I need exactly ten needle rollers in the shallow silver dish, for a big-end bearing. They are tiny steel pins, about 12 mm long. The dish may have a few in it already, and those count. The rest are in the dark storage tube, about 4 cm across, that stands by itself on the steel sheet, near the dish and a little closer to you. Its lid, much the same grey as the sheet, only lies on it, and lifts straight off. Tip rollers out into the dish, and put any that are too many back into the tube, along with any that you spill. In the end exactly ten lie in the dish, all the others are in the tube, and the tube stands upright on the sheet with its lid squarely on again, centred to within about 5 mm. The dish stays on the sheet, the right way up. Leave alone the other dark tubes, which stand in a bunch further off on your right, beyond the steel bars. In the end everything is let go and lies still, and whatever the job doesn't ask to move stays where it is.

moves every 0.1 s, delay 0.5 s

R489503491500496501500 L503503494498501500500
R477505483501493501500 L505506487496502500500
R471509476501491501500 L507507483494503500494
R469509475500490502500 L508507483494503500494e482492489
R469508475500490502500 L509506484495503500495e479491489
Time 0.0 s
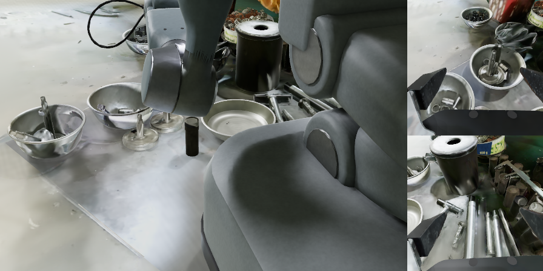C532 R608621580451556567582503558102e675553447 L469615568484553583598502518102e494576415

R481506484500494501500 L506505489496503501500
R480506484500494502500 L507505489496503500500
R475507480501492502500 L507506486495503500500
R470509476500490502500 L509507483494503500500
R480505484500494501500 L507504489496502500500e476488494
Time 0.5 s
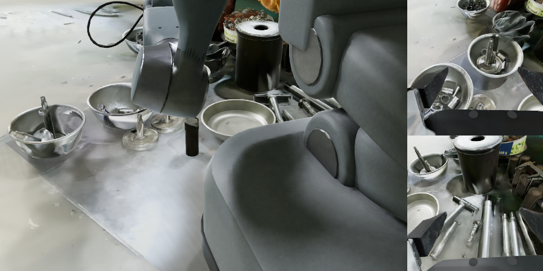C532 R595624570440553560572503569102e676553447 L472618561487561579599504514096e490574412

R480505485501494501500 L505505489496503501493
R474506481501492502500 L508506487495503500493
R469508476500491502500 L507506484495503501495
R480505485500494501500 L506503490497503501500
R479504484500494502500 L507505489496503500500e477485500
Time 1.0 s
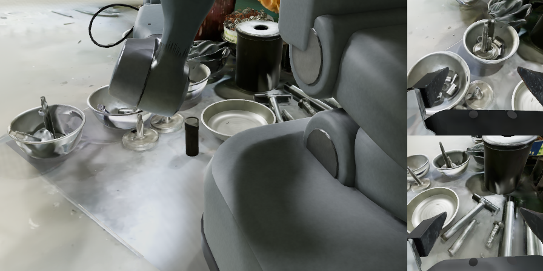C532 R584627561432551553563505577102e675553448 L474621554490567574599505509096e481570408

R475506481501492502500 L507507486495503500500e471481502
R469508476501490502500 L507506485495503501500
R479505484500494501500 L506504490496502500500
R479504485500494501500 L507504490496503500492e481485504
R474506481501492502500 L506505487495503501492e478482504
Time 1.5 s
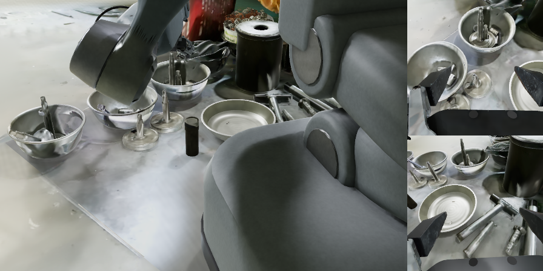C532 R573629553425548545553505584102e674555449 L478624548494573568600504505089e469563407

R469507476501491503500 L507506484495503501494
R480505484500494502500 L506504490497503500500
R479504484500494501500 L506504489496502500500e484485505
R474506482501492501500 L507507485495503500500e481483507
R468506476501490503500 L507506485495504501500
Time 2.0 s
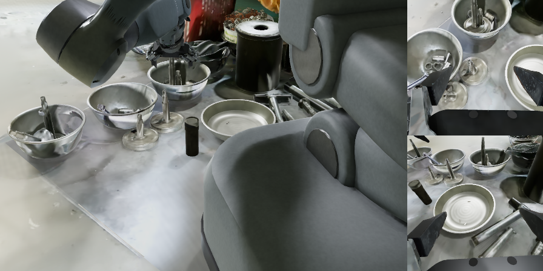C532 R561632544418546535541504591102e672557452 L480628541496578562600505500083e459555408

R480505485500494502500 L506504490496502500500
R480505485500494501500 L506504490496502500493e486487508
R474506480501492501500 L506505487495503500493e485484508
R468506476501491502500 L507507484495504500495
R479505484500494502500 L505504490497502500500
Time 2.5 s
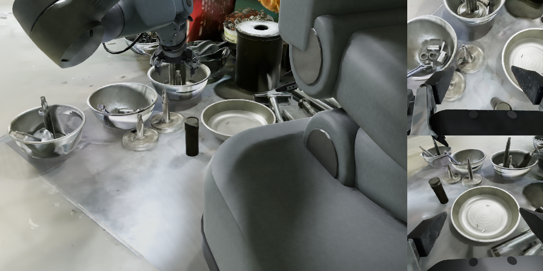C532 R549635534413543524528504596102e668561455 L484631534499583556600505495082e451548410

R479506486500494502495 L506505489496502500500e489488508
R474509484501492502495 L507506486495503500500e487486511
R468510479501490502500 L506506484495504501500
R479507486500494501500 L505504489496502500500
R479510490500494501489 L505504489496502500493e491490510
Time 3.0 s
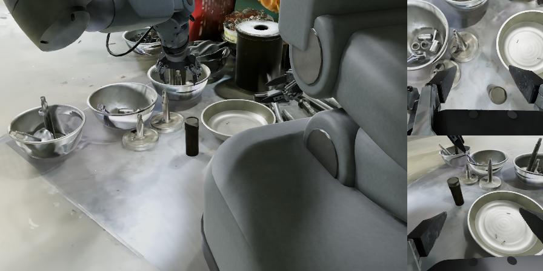C532 R538638525410541514516503599102e663566458 L486633528501587549600504491076e446543412

R474515489501492502489 L505505487495503501493e489488512
R470517488501491502492 L507506485495503501494
R480513492500494501500 L506504490497502500500
R484512496500496501482 L504504491497502500500e493491509
R486513497501496501483 L503504492497502500500e492489511
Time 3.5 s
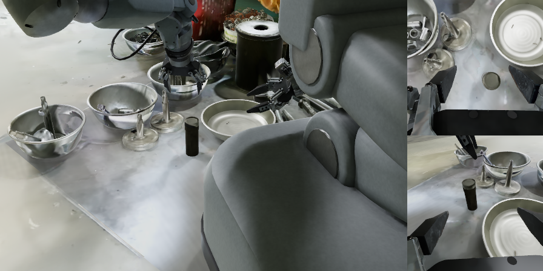C532 R527642518408539503504502600095e656570462 L489636521503591542599502487074e443539415

R486513497500496500487 L502503493498502501500
R488510498500496500500 L502502494498501500500
R490507499500497501500 L502502495498501500500
R492506498 L501501496e493490512
R493506498500498500500 L502502496499501500500e492487514
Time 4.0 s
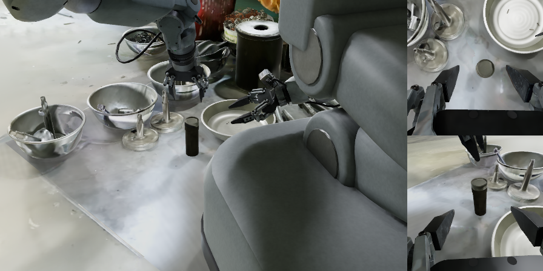C532 R516649515407536493493501600073e647575468 L492639515505593535598502483068e439535419

R493505498e495501511 L500501497
R493504499500498500500 L501501498498501500500
R494505497501498500500 L500501497
R496504499 L500501499e495491511
R497501498 Le495491510
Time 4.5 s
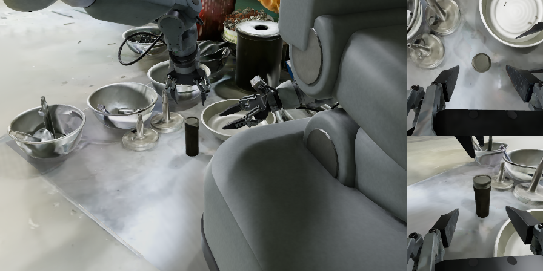C532 R512653514407536489489501599070e641577472 L493640512505594532598501481068e437532423

L498500500
hold
hold
hold
R492503500 L499507503500500501492
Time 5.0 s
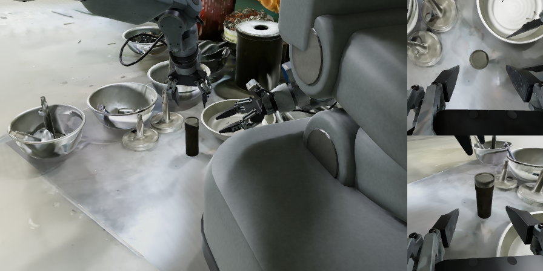C532 R510655514407536488487500599070e639577475 L494640511506595531598500480068e436530426

R486507501 L500513505500500500492
R478511502499499501491 L501517505500500500490
R475514503499499500491 L501518505500500500494e501503515
R473515502500500499490 L502518503500500500494e500501517
R474514500500500500495e476501517 L500516503
R475513498e477500518 L500515501
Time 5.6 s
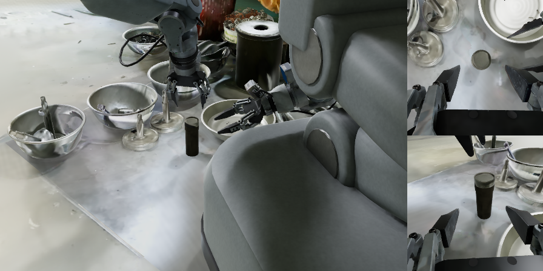C532 R507656514407536488487500599070e636578476 L494643512505595531598501480062e436530428

R477514498 L501514500
R482509497 L501510499
R489506498 L502508498e498497511
R497504500 L502504499e498495510
Re502499506
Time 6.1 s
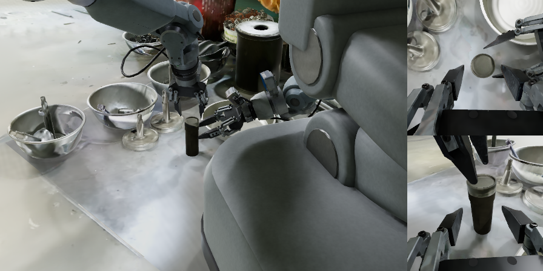C532 R494662514407535487486500599058e624580481 L493651514505595531598502480054e436532433

R499500500500500500465e503499506 L500500501500500500478
R501501499501500499465 L501500500500500500477
R502501500500500499475 L501500501500500500484
R502501500500500500489 L501500500500500499494
R501501500500500500489 L501500500500500499494
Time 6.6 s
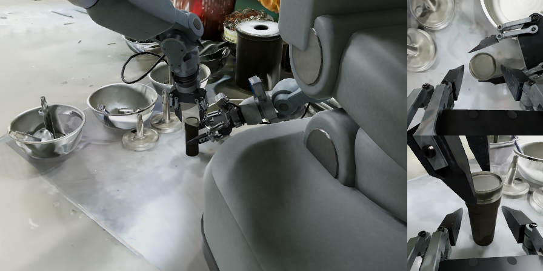C532 R488664514407535487487501599058e617580484 L494654514505595531598502480054e436532436

R501501501500500500489 L500500500499500500494
L499490500500500500504
L499479500
L491474496501496500500
L485477494502494500500
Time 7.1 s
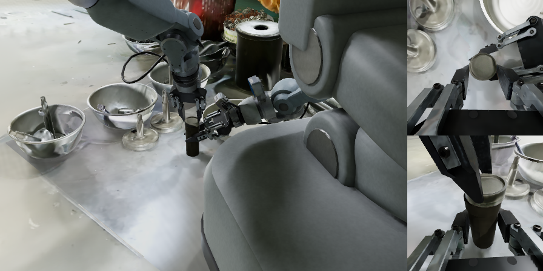C532 R488664513407535487486500599036e618579485 L494654514505595531598501480039e436532435

Re504498509 L485484493501495500500e492480490
Re505497511 L489489491500495499500e494483493
L489491494501495499500
L489494493501496500500
L492495494501497500500
